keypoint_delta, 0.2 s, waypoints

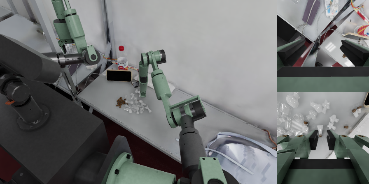R 26 919 737, 0 98 19, -3 -19 98, 22. L -364 713 867, 0 100 0, 99 0 13, 75. Camera 953, 0 78 63, 100 0 0

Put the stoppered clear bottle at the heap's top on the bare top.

R499510500501502494501500503 L500500500499500501499500500
